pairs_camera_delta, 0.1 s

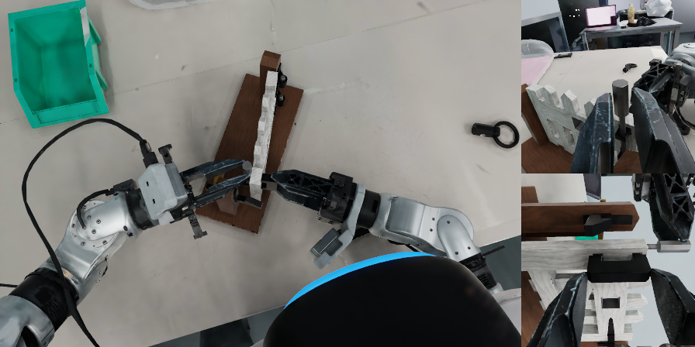R 24 12 590, -95 -29 8, 0 -28 -96, 45. L -26 -3 536, 93 -37 9, 38 91 -16, 11. Camera 675, 0 -28 -96

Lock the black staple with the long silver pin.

R: position x=+0 y=+0 z=+0 rotation rx=+0.0 ry=-0.1 rz=-0.1 grip=-45 | L: position x=+0 y=+1 z=+7 rotation rx=+0.3 ry=+0.6 rz=-0.2 grip=-11
